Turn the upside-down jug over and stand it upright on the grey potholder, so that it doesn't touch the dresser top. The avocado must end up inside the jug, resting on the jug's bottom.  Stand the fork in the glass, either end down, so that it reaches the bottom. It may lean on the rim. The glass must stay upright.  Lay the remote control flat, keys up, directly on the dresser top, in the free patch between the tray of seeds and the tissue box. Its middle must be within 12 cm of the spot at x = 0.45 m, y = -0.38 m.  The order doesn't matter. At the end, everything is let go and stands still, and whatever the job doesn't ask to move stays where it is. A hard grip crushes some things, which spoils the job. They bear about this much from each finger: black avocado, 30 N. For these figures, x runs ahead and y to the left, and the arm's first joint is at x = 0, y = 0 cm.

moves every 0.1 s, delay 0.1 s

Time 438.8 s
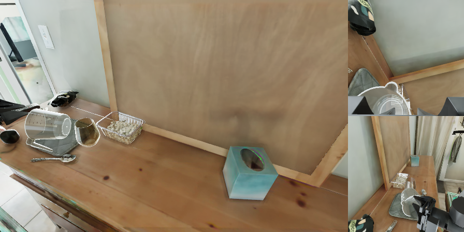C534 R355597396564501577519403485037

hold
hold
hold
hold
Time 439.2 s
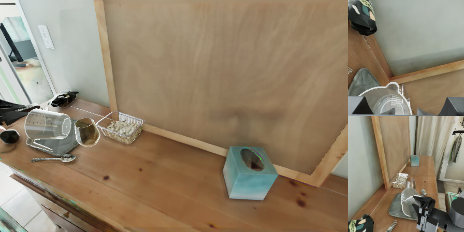C534 R355597396564501577519403485037

R508502499
R515503498
R520503498
R521499498
R517493499503499501500
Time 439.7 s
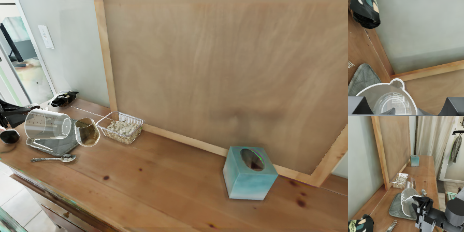C534 R360601396565502576517402488037

R516491498504499502500
R511491498504499502500
R509491499503499502500
R508491499503499501500
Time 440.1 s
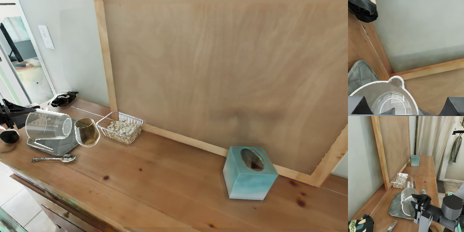C534 R364601396565502576518402487037

R509491499503499501500
R510492498503499501500
R510491498503499501500
R510491498503500502500
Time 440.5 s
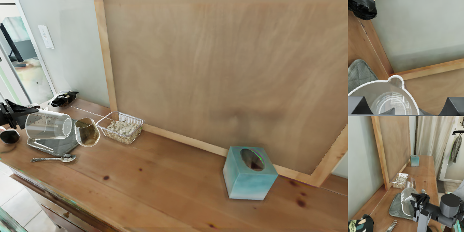C534 R367602397564502577518402487037

R508490498503500502500
R505490498503499502500
R502491497503499501500
R501492497
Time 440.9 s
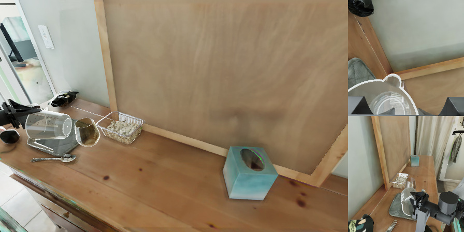C534 R369601397565502576518402487037

R501492497
R501492498502500501462
R501492498502500501462
R501495498501500501476
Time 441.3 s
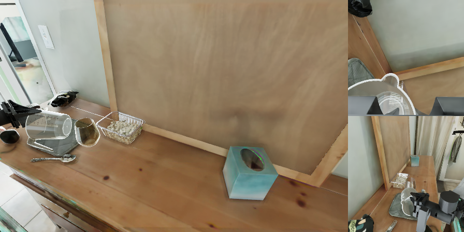C534 R369599396564500577518403485015

R500504500498500500493
R500505501498500499493
R500503501499500499493
R499503501
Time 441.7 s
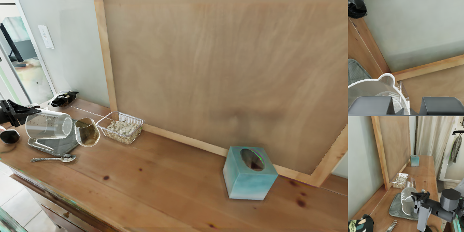C534 R370598396564500577519403484007

R500503501
R500502501
R500502501
hold
hold
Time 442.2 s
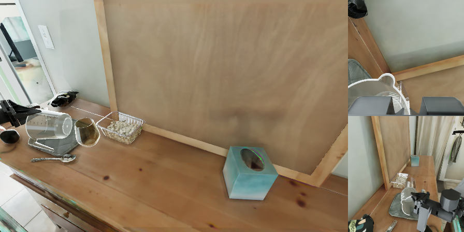C534 R369599396564500577519403484007

hold
hold
hold
hold
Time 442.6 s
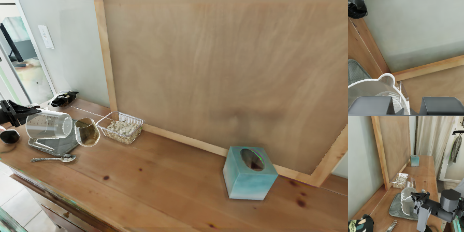C534 R369599396564500577519403484007

R500489500
R500477500
R504470503497499508493
R509462505495497515493
R513460506496496523493
R514468503495495526493
